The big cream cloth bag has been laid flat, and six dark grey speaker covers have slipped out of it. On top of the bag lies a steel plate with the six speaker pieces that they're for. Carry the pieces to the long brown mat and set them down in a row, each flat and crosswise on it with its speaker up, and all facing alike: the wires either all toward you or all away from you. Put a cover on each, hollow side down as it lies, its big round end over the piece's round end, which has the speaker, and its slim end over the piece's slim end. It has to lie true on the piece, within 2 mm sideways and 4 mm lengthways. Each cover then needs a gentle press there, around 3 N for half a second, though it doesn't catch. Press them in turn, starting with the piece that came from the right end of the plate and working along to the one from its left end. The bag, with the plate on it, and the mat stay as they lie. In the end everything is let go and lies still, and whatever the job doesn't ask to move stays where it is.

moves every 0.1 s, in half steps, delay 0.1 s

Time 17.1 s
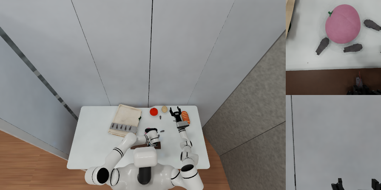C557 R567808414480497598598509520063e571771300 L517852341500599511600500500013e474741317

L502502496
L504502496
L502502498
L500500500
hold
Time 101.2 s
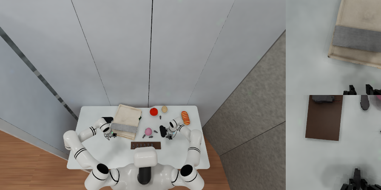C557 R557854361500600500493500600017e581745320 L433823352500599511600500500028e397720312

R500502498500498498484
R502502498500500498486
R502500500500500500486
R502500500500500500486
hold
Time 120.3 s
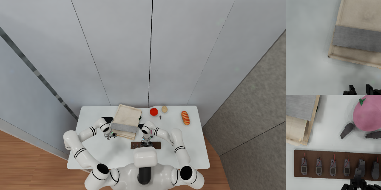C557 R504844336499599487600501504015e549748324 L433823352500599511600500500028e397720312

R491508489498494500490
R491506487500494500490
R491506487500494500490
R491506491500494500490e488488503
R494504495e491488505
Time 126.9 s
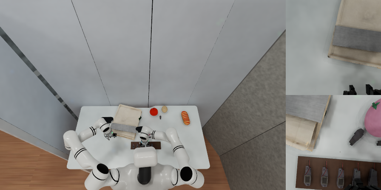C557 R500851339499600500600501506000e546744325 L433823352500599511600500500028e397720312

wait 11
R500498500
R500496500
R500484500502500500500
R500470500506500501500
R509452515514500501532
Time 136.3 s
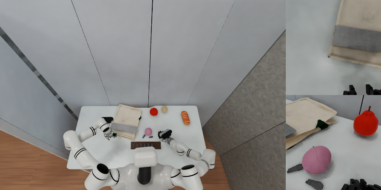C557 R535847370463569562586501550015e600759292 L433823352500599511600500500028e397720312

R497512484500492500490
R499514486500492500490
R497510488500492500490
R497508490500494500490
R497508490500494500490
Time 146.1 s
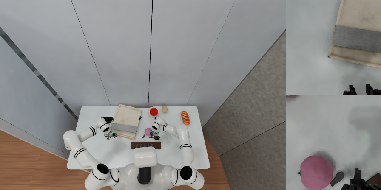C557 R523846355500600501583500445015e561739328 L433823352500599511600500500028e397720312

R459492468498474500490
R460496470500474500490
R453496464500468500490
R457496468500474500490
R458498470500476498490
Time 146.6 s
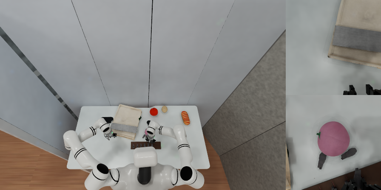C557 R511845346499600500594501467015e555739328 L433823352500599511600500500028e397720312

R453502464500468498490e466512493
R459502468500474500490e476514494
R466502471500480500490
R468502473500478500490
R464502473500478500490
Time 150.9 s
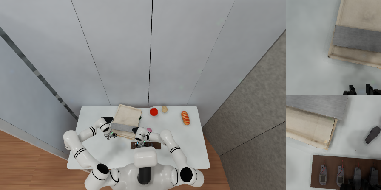C557 R493852338499600500600501505022e537745322 L433823352500599511600500500028e397720312

hold
hold
R500494500
R500488500
R500486502
R500488504
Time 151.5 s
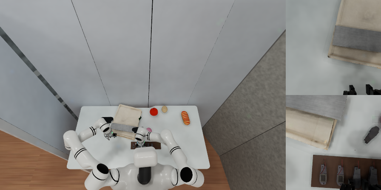C557 R493851338499600500600501504022e538744323 L433823352500599511600500500028e397720312

R500492502500498500478
R500496502500498500478
R500500502500500500489
R500504502
R498506502
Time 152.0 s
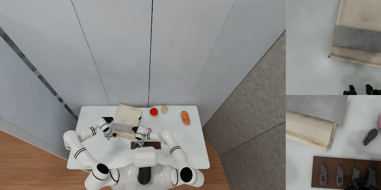C557 R493850339499600500600501505000e538744323 L433823352500599511600500500028e397720312

R498508500
R498506498
R500506498
hold
Re494492501
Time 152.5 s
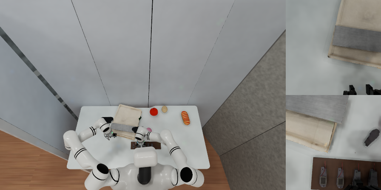C557 R492851339499600500600501505000e537744322 L433823352500599511600500500028e397720312

Re494492501
hold
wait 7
R500498500
R500496500
R502484500500498500500
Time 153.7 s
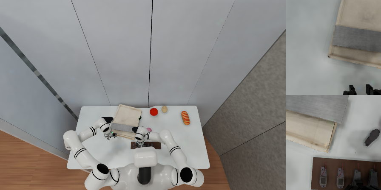C557 R492851339499600500600501505000e538743323 L433823352500599511600500500028e397720312

R502470500500496500500
R529472517502492498540
R553480531504488500540
R550490529502492498540
R550496529502492500522
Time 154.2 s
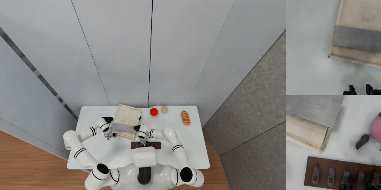C557 R500846343500600502599500512042e545739326 L433823352500599511600500500028e397720312

R552498527502490500509
R559500531502492500500
R546500526502492500500
R527500514e524512498
R519500510e520512496
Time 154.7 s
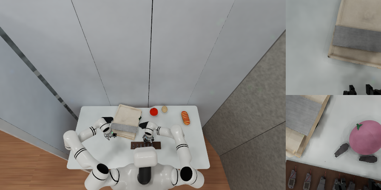C557 R510846350499600503598500520050e554739328 L433823352500599511600500500028e397720312

R522502506498496500500
R525500508
R519500510500498500500
R515500509
R513500507
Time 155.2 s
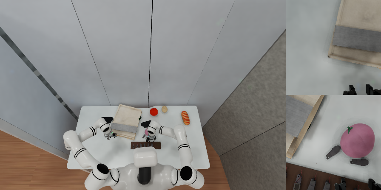C557 R515846352499600503597500523050e558740328 L433823352500599511600500500028e397720312

R516500505500498500500
R515500507
R512500505
R506500503
hold
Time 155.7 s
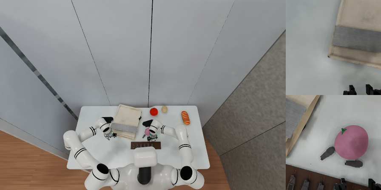C557 R517846353499600503597500524050e559740328 L433823352500599511600500500028e397720312

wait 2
R497504510
R494508522
R490512525502502502500
R488514521
R491514515500502500500
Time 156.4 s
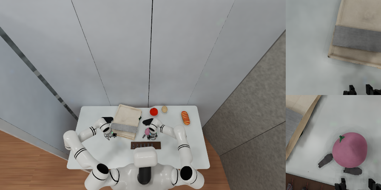C557 R517848357499600504597500523050e557741327 L433823352500599511600500500028e397720312

R491512511
R489510509
R491504505
R494506501
R496510500
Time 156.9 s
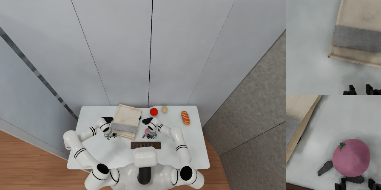C557 R516851360499600504597500523050e552743326 L433823352500599511600500500028e397720312

R496510498
R498508496
R498506498500502500493
R500506500500502500493
R500504500500500500493
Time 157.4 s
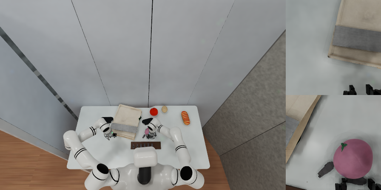C557 R516853360499600504598500522045e551744326 L433823352500599511600500500028e397720312

hold
R498502498498500500460
R498502498498500500460
R498502496500500500460
R498502496500498500460
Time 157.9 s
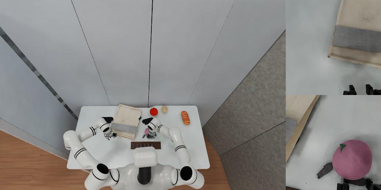C557 R516853360499600503598500521040e551745325 L433823352500599511600500500028e397720312

R498502496500498500460
R498502496
R498502496
R498502496
R498502496
R498502496
R499494494
R499486492
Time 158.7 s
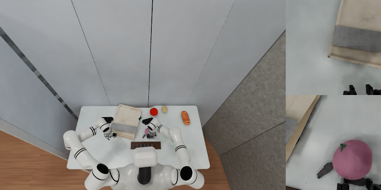C557 R515853360499600503598501522040e552744326 L433823352500599511600500500028e397720312

R518484496500512500490
R538486499500524500490
R548492500500524498490
R542498500500522498490
R532500499500518500490
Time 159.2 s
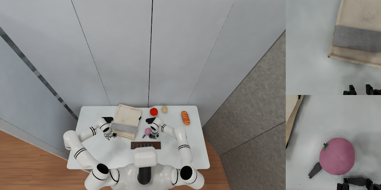C557 R522850359499600504600501504040e559742327 L433823352500599511600500500028e397720312

R518500500500508500490
R512504499500506500490
R510506499500508500490
R514508499500508500490
R514508499500508500490
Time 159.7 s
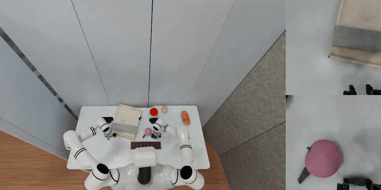C557 R526851359499600504600501496040e562742326 L433823352500599511600500500028e397720312

R514508499500508498490
R508508499
R502506500
R498504498
R498504500
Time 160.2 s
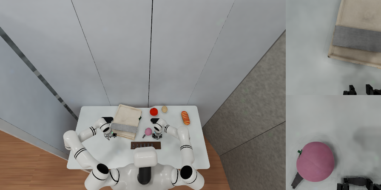C557 R528853359500600504600500492040e563743326 L433823352500599511600500500028e397720312

hold
hold
hold
hold
R500500498500500500514
R500500500500500500508
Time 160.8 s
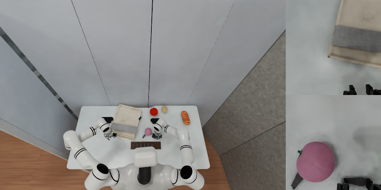C557 R528853359500600504600500492041e563743326 L433823352500599511600500500028e397720312

R500500500500500500505
hold
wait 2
R500494500
R500490500
R506478501500500502500
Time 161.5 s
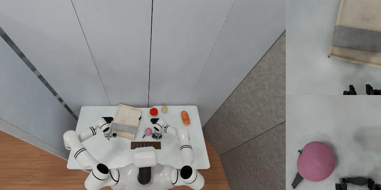C557 R528852359500600504600500492047e564743326 L433823352500599511600500500028e397720312

R508468501
R522476502498500504481
R526488502497500506481
R528496500498502504488
R520496500498500504500
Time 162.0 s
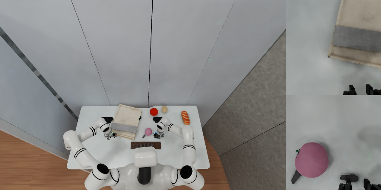C557 R532848359497600502600504493029e570740326 L433823352500599511600500500028e397720312

R516496499498500504500
R516498501498502504500
R514498501498502504500
R516498501500502504500
R512498501
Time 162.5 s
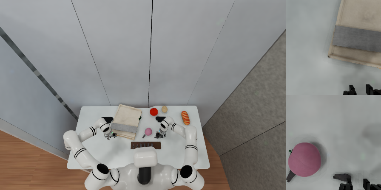C557 R536847359493600501599507492029e574740325 L433823352500599511600500500028e397720312

R504498498502454500500
R498498500506410501500
R500500502506402501500
R502500502506400501500
R502500502508400499500
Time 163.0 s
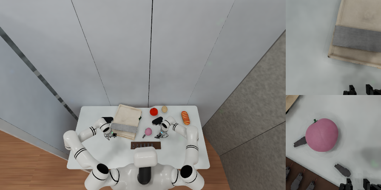C557 R537847359493600500578506562029e576739325 L433823352500599511600500500028e397720312

R500498500508402499500
R500498500508400499500
R500498502506400501500
R498498502504446500500
R500498502500492500500
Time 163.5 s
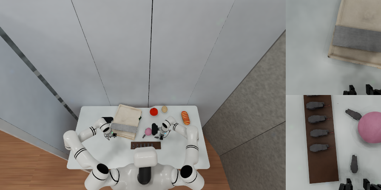C557 R537847359493600500508501600029e576739325 L433823352500599511600500500028e397720312

Re500508496
hold
R502502496
hold
hold
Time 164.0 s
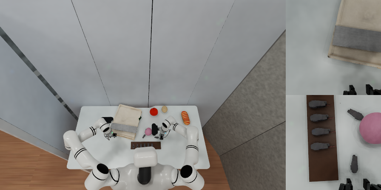C557 R537847359493600500508501600029e575740325 L433823352500599511600500500028e397720312

hold
R490504503
R482510502
R474514502
R474516502
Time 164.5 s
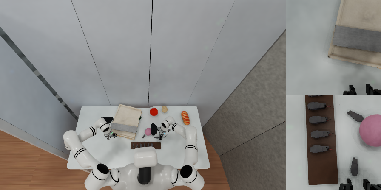C557 R534849359493600500508501600029e573741325 L433823352500599511600500500028e397720312

R480514502
R484512503
R488510503
R492510501
R496510502
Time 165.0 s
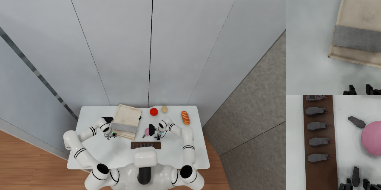C557 R530852360493600500508501600029e569743325 L433823352500599511600500500028e397720312

R498510502502502500494
R498510500500502500494
R500508498500500500492
R500504498500500500495
R498502498500498500494
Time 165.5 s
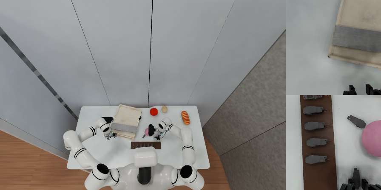C557 R530853360493600500509500600020e568745325 L433823352500599511600500500028e397720312

R500502500
R500502500500500500482
R500502500500502500484
R500502500500500500486
R500502500500500500486
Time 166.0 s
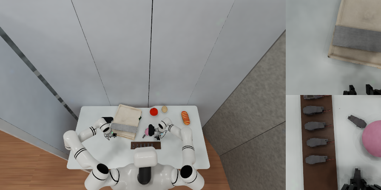C557 R530854360493600500508500600015e568745325 L433823352500599511600500500028e397720312

R500500500500500500486
hold
R500488500500502500490
R500474500
R502444502500506500490
R500422504500510500490
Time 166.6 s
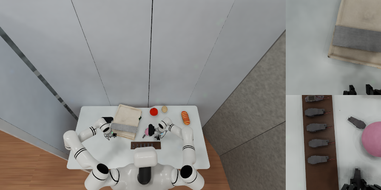C557 R530849359493600500512501599015e569742325 L433823352500599511600500500028e397720312

R484436497502520500490
R471462485502532498490
R460486474500532498490
R456500474500532500490
R453506470500532500490
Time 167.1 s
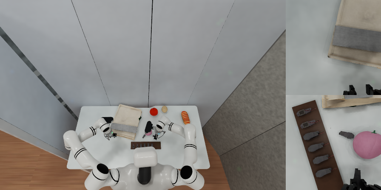C557 R523840355493600502541501591015e570737327 L433823352500599511600500500028e397720312

R451506469500532500490
R451506469500532500490
R453506468500532500490
R453506468500532500490
R451506467500534500490
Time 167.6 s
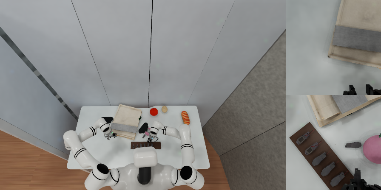C557 R511842348494600504570501572015e562739328 L433823352500599511600500500028e397720312

R451508469500534498490
R451508467500532498490
R453506470500532500490e457522490
R453506470500532500490
R453508470500536500490
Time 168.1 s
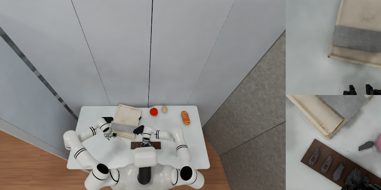C557 R501844341496600506588501547015e553743326 L433823352500599511600500500028e397720312

R453506470500532500490
R470504479500518500490
R477504484500514498490
R477504486500520498490
R473502484500518500490
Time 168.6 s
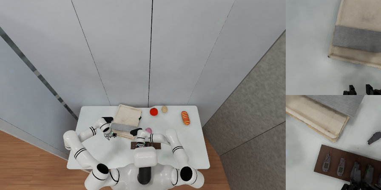C557 R491846335498600507598501521015e543745324 L433823352500599511600500500028e397720312

R479502486500514500490e474488498
R485500491500510500490e478484502
R484498495502508500490
R486500495502510500490
R487502493500508500490
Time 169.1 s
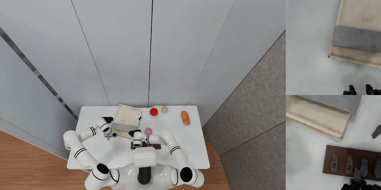C557 R487846333498600507600501510015e537744322 L433823352500599511600500500028e397720312

R489502493500508500490
R493500493500506498490e482486500
R496500498e488484503
R496498504
hold
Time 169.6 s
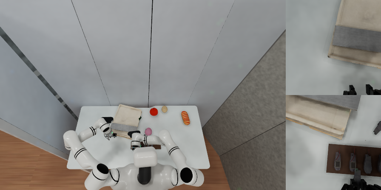C557 R485846332499600507600500506015e534743322 L433823352500599511600500500028e397720312

hold
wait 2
R499502510
R496504522
R494508526
R494510522
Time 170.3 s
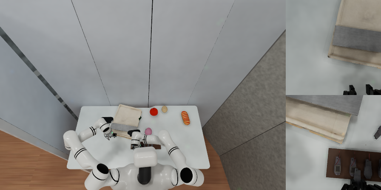C557 R485847335500600507600500506015e533743321 L433823352500599511600500500028e397720312

R495510516
R495510512
R495508510e488492499
R497508506e490490501
R498508504
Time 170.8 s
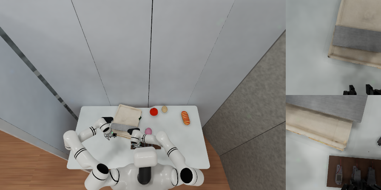C557 R484850339500600507600500506015e530744320 L433823352500599511600500500028e397720312

R500508500
R498506498
R500504500
R500504498
hold
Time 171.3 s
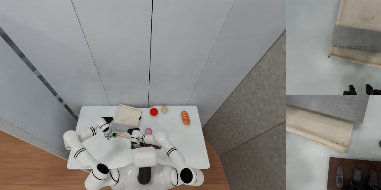C557 R484851339500600507600500506015e529744319 L433823352500599511600500500028e397720312

R502504500
hold
R500502500
R500502498
hold
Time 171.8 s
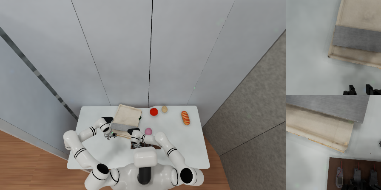C557 R484851339500600507600500506015e529744319 L433823352500599511600500500028e397720312

hold
hold
R500502498500502502514
R500502498500502502507
R500500498500500500505
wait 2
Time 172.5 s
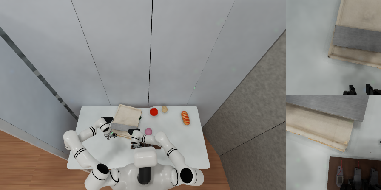C557 R484852338499600507600501505022e530744319 L433823352500599511600500500028e397720312

hold
R500494500
R500490500
R500488504
R500488504
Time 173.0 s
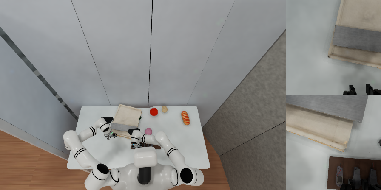C557 R484851338499600507600500505022e530743320 L433823352500599511600500500028e397720312

R499492506500500500478
R499496508498500500478
R499502510500500500489
R499506508
R498508504
